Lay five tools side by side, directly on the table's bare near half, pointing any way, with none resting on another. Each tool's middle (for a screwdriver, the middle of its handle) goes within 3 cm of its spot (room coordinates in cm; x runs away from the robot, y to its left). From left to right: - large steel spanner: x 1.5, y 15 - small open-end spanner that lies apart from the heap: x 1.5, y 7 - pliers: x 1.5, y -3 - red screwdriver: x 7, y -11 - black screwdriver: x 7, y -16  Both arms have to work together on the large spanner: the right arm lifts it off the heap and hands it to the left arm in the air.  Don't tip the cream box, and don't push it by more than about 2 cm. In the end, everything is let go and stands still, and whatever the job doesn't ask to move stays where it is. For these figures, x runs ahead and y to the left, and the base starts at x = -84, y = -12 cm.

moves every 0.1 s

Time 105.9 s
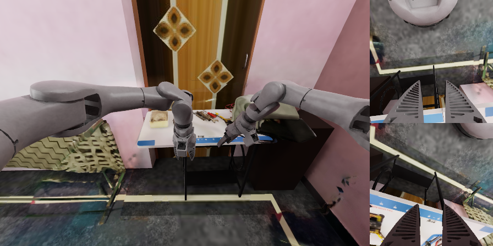C533 R550636409475589538413496452057e599552307 L498640387502598521401500511057e437524322 E500533

R497484511503489496500 L508489504e513486501
R497490508502497499500 L505492504
R499497502 L502498501
hold
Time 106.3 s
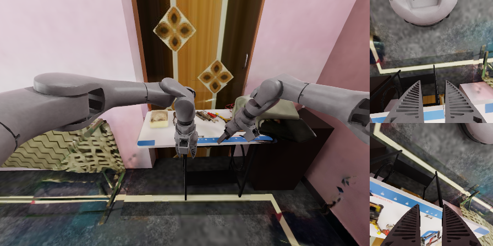C533 R550632412474589538418501443056e598548309 L500637388502598521401499511056e440520322 E500533

hold
B505500500
B510500500
B515500500
B519500500
B521500500
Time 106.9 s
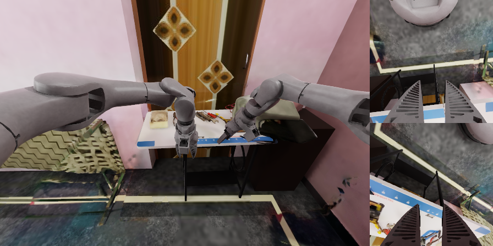C532 R552632413474589538418501443056e600547309 L502636388502598521401499511056e443519322 E500533

B522500500
B523500500
B523500500
B523500500
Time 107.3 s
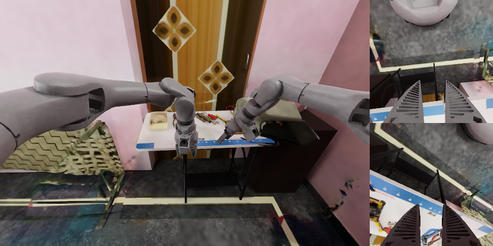C533 R554634412474589538419501442056e603550309 L505639387502598521401500510056e446522320 E500533

B523500500
B523500500
B523500500
B523500500
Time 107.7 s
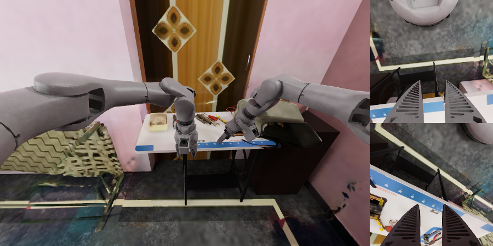C533 R547635410475589538417501444056e594551306 L497640386502598521401500512056e437522321 E500533

B523500500
B522500500
B522500500
B522500500
